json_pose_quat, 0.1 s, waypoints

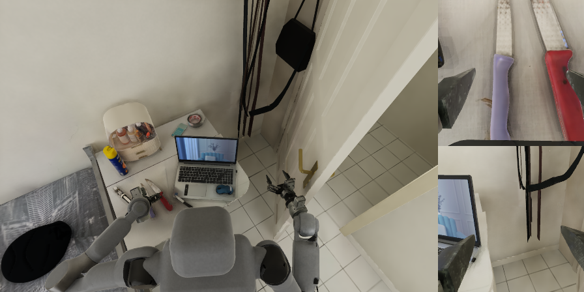R 421 -343 239, 94 23 -26, 24 -97 1, 88. L 381 330 57, 46 11 -88, 39 -92 9, 88. Camera -93 -30 1335, 53 -3 -85, -5 -100 0
{"right": {"position": [0.421, -0.343, 0.239], "rotation": [0.071, -0.787, -0.100, -0.605], "gripper": 0.088}, "left": {"position": [0.381, 0.330, 0.057], "rotation": [0.007, -0.948, -0.204, -0.244], "gripper": 0.088}}

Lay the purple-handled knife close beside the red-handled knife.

{"left": {"position": [0.358, 0.338, 0.048], "rotation": [0.041, -0.956, -0.203, -0.210]}}
